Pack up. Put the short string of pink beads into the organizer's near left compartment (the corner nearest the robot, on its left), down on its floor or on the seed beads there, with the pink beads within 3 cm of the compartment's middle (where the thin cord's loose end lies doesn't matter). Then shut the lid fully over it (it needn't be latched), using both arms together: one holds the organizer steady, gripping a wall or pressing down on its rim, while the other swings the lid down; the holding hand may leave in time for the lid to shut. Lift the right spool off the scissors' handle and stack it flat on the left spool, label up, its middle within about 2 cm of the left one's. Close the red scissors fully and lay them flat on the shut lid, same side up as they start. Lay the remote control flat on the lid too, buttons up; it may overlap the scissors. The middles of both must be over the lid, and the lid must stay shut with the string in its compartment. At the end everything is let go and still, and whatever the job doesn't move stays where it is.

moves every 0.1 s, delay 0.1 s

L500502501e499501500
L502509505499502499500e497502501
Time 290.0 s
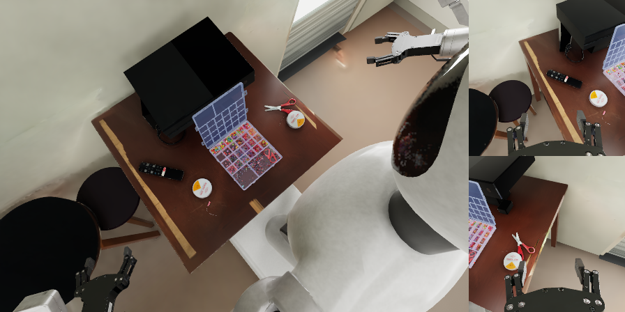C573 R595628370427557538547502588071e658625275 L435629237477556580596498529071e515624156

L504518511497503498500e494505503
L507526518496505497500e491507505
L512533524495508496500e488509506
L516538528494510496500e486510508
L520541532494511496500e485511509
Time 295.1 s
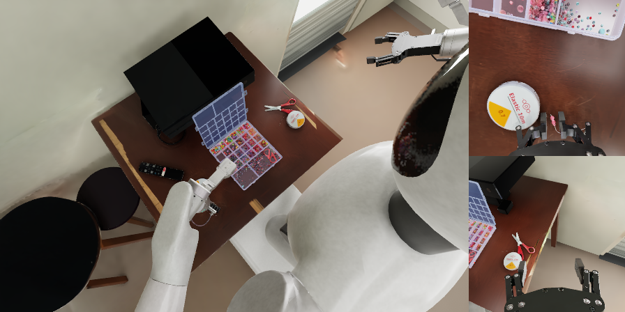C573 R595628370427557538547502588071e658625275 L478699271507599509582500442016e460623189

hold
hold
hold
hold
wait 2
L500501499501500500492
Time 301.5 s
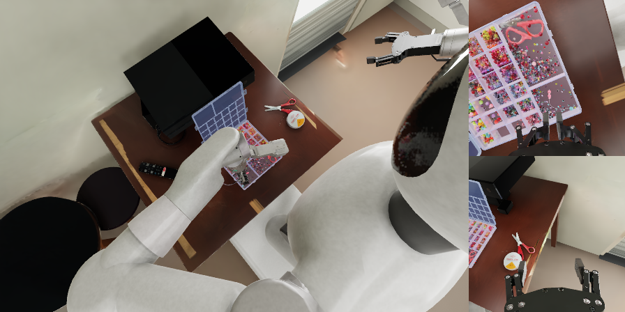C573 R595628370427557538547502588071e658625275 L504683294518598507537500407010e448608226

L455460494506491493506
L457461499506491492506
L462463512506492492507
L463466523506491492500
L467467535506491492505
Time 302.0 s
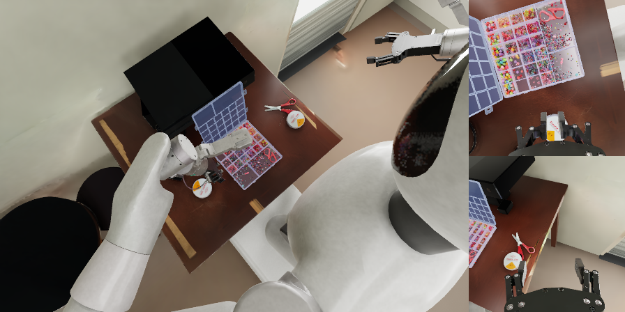C573 R595628370427557538547502588071e658625275 L485665296531593520550502414018e445598209

L469468541505491492500e497489514
L472468545506492491500e496489521
L470469545506492492500
L474472539505493493505
L479474535505494493500
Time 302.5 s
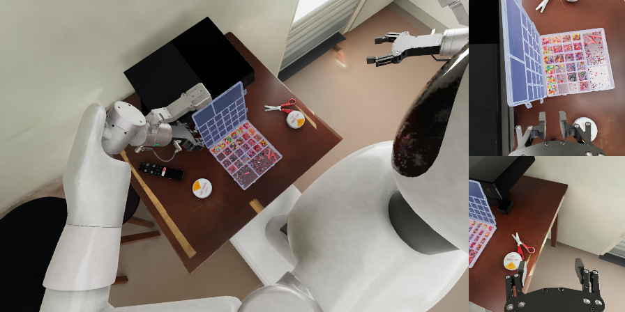C573 R595628370427557538547502588071e658625275 L472651315540586532562500421021e444594215

L485482524503496495500
L490489515502498498500e499490510
L496494507e499490504
L497499502
hold
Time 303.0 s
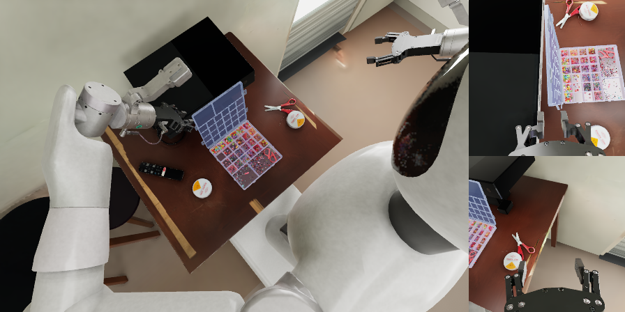C573 R595628370427557538547502588071e658625275 L466644324543582538566500425025e443592220

hold
hold
R498501500e500500501
R493505500500498500500e499502503
R486511498499495500500e499504507
R479516498499493500500e498505510
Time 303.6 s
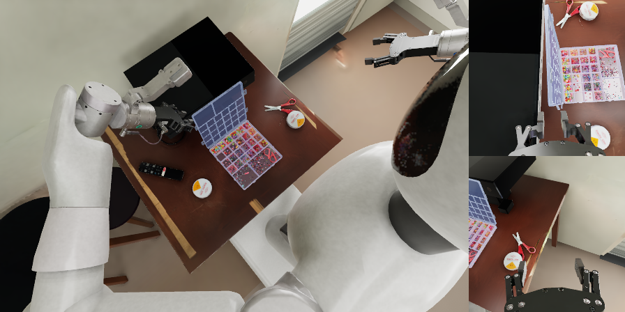C573 R593631370426557535545502590071e658626276 L466644324543582538566500424025e443592221

R472520496498491500500e498506513
R466524494498489500500e497508516
R460526491499487499500e496509519
R456529487499486499500e495509520
R453530483499484498500e495508522
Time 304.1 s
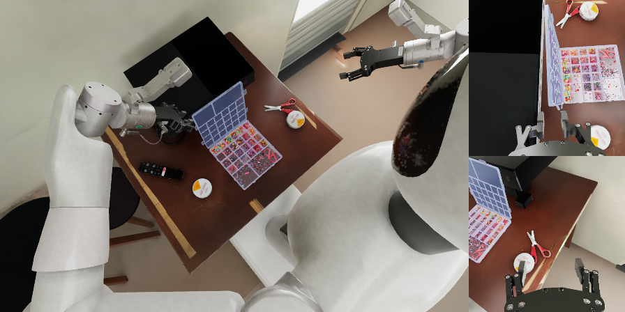C573 R578642366422559521528504596071e657629283 L466644324543582538565500424025e443592221

R452531478499483498500e494508524
R451531473500481498500e494507524
R453532468501480497500e493506524
R456532463502479496500e493505525
R460531460502479496500e493504524
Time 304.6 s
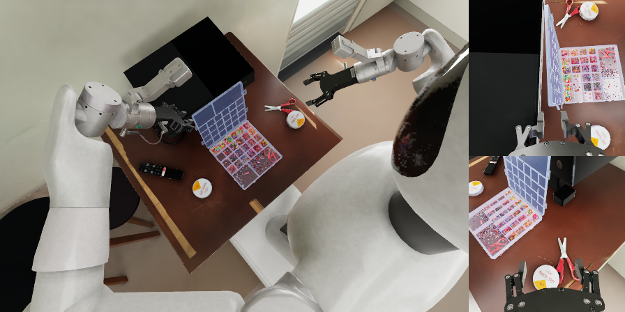C573 R555659352423564495497504600071e654632294 L466644324543582538565500424025e443592221

R466531458502479496500e493503524
R471530457503479496500e493502523
R477529456504480496500e494500522
R484528457504481496500e494499520
R490526459503482496500e494499519
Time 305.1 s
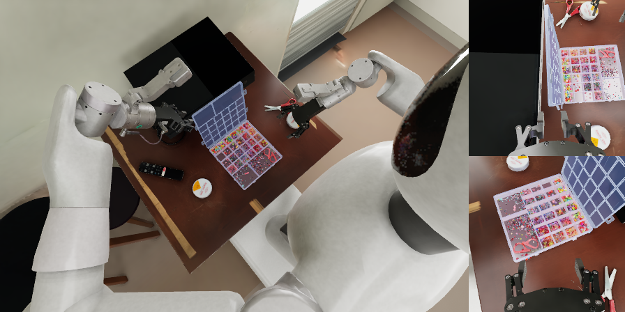C573 R539677328436571470458500591071e650633305 L466644324543582538565500424025e443592221

R494524464503483496500e494499518
R498521468503485496500e495498516
R501518473502487497500e496498513
R502515479502490498500e497498510
R502511486502493498500e498498508
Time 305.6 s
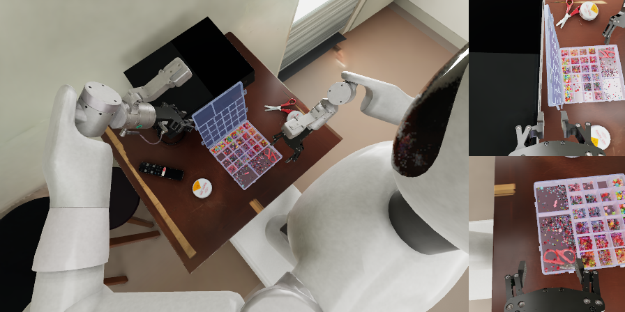C573 R539687312449576459437500578071e648633312 L466644324543582538565500424025e443592221

R502506492501496499500e499498505
R501502498e500499502
hold
hold
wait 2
R500502500500500500460
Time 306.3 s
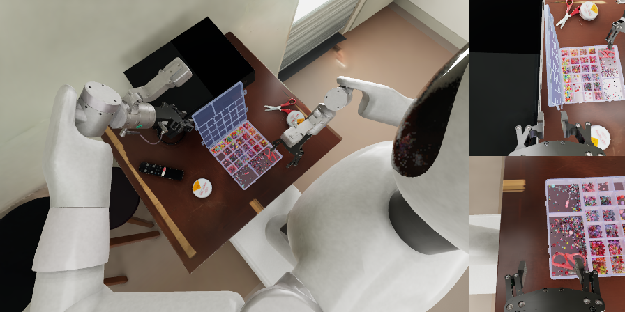C573 R539689310451576458435500576071e648632314 L466644324543582538565500424025e443592221

R500503500500500500460
R500503500500500500460e502493509
R500503500500500500460e502491512
R501504502501500499470
R500503501501500500485
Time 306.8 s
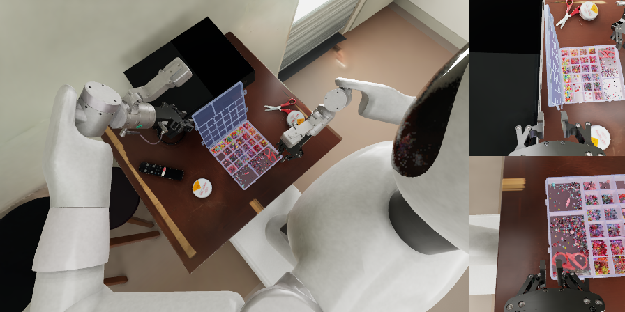C573 R539690310451577458435500576000e649630316 L466644324543582538565500424025e443592221

R500502500
R500503500e501495507
R501504500e501494508
R501503501
R500502501
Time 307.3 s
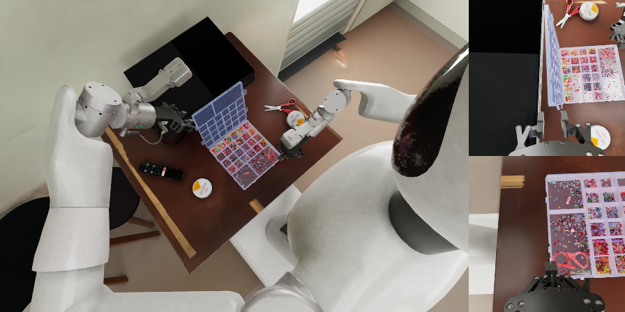C573 R540692310451577458435500576000e649629318 L466644324543582538565500424025e443592221

R499502500
R499503501
R499503500
R499502500
R499501500e500497504
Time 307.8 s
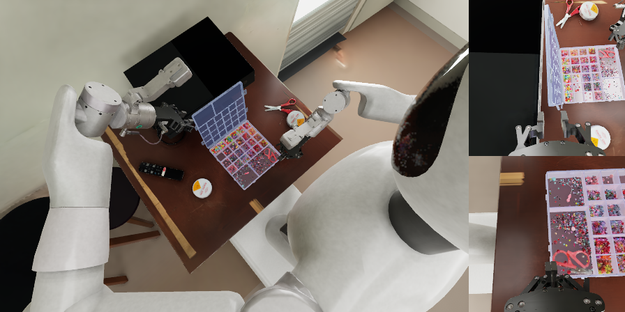C573 R540693310451577458435500576000e649628318 L466644324543582538565500424025e443592221

R499502500e500497504
R500503501
R499503500
R499503500
R499502501
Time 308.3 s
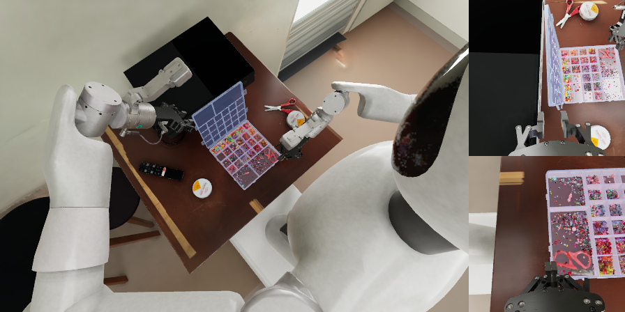C573 R540694310451577458434500576000e649628319 L466644324543582538565500424025e443592221

R500500500
hold
hold
hold
R500501500 L501502504
L503505509
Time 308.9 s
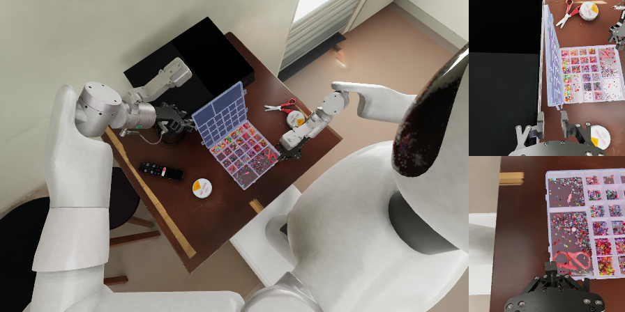C573 R539694310451577458435500576000e649628319 L466644324543582538566500424025e443592221

L507507509
L509507507
L509507506e500496507
L510507505e500495507
L508506505
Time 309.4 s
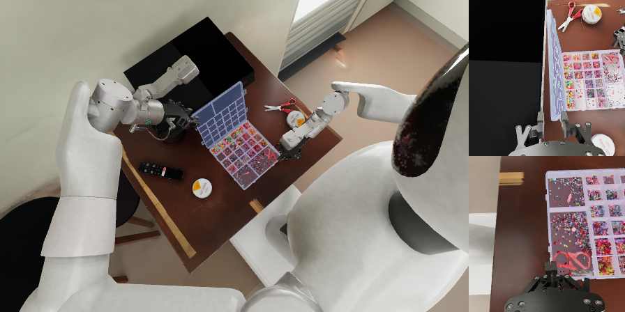C573 R539694310451577458435499576000e649628319 L470648328543582538566500425025e444593225

L509505505
L509504502
L509503499
L510500494
L510499491
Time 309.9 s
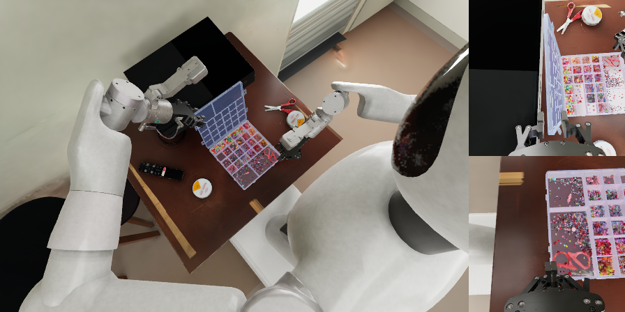C573 R539694310451577458435499576000e649628319 L474650329543582538565500424025e444593225

L509498489501501498500
L509498488503501496500
L508499488503500496500
L508500488505499498500
L508500489507500500500
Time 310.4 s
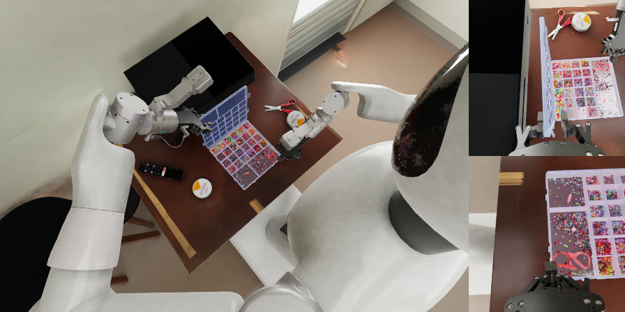C573 R539694310451577458435499576000e649628319 L480649324547578541565501424025e444595217

L508500487507500500500
L508500488508500500500
L508501488509501501500
L508502488509501502500
L508502488509501502500
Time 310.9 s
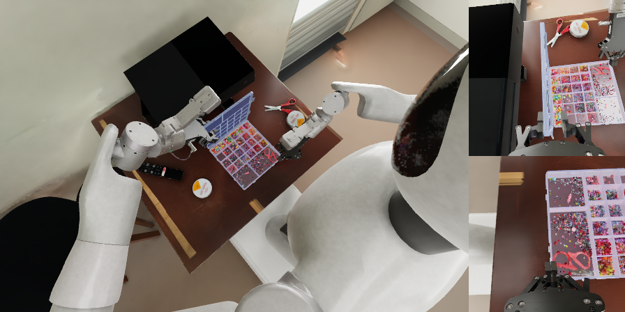C573 R539694310451577458435499576000e649628319 L484650318546572552564514425025e445596206

L508503487510501502500
L507503488509500502500
L508505487507501500500
L509506487506501499500
L507507488505501500500
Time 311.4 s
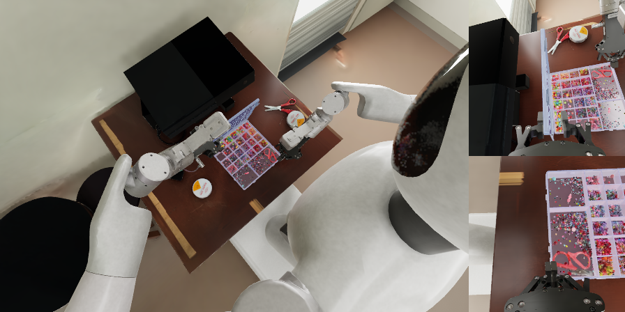C573 R539694310451577458435499576000e649628319 L488651314546564562563526427025e447597195

L507507488505501499500
L507507488505501499500
L507508488504501499500
L508507489504502499505
Re500497504 L508508489504501499505
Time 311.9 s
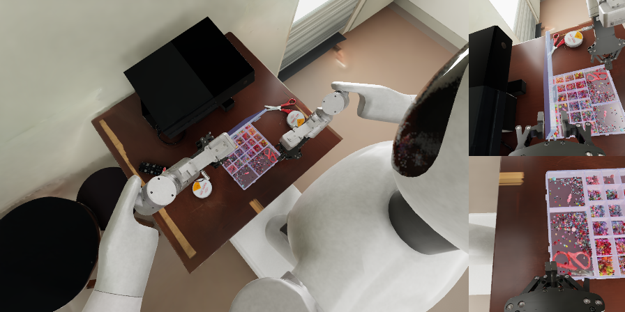C573 R539694310451577458435499576000e649628319 L492654308549556567561532428026e450596188

Re500497504 L507508489504501500500
L507509489503501501500
L507509490502500502500
L507508490502500502500
L507508490
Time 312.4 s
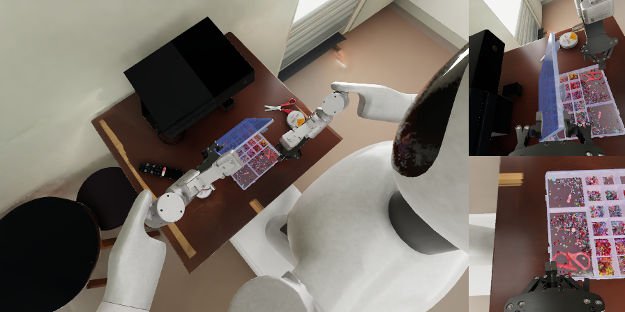C573 R539694309451576458435499576000e649628320 L495657304548553570560537430029e452596184

L507510490502500502500
L507510492502500502500
L508510491502500501506
L507510491502500502506
L506510491502500502500
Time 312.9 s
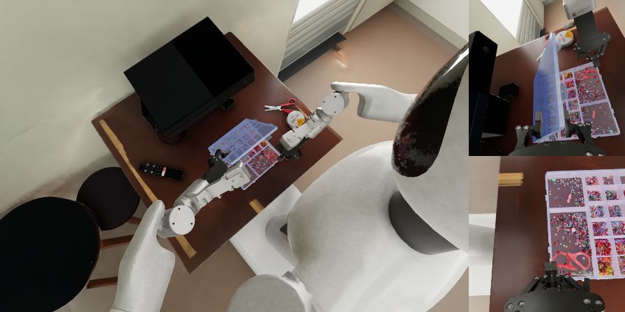C573 R539694309451576458435499576000e649628320 L498662300546552572559542431032e453596182

L506510493502500502500
L506512492502500502500
L506511492
L506511493502500502505
L505512494503500503505
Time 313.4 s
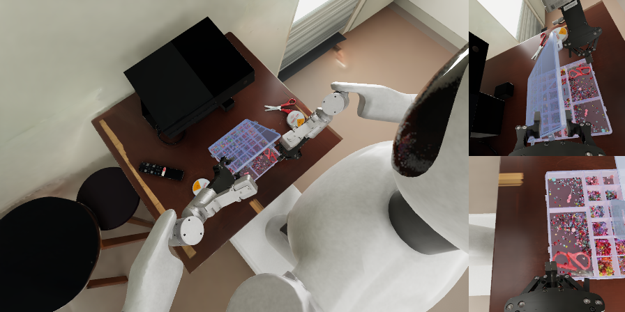C573 R539694309451576458435499576000e649628320 L501667297545550574558547433035e454596181

L505511493
R502499501 L505512494501500501500
R503497502 L504513495502500502500
R503495503 L505512495502501502500
R505495504 L504512496502500502507
